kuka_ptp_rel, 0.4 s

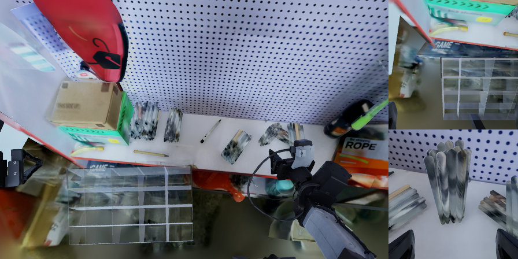R joints -33 81 24 27 -35 -18, 345 -337 98, 91 10 -41, 10 -99 -1, 72. L joints 34 84 103 -87 15 31, 266 358 297, 45 -1 -89, 0 -100 1, 98. Camera 108 -30 706, 48 -2 -88, -5 -100 0

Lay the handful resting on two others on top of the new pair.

R: PTP_REL {A1 -0.04, A2 -0.16, A3 -0.06, A4 -0.21, A5 0.15, A6 -0.04}
R: GRIP(72.0)
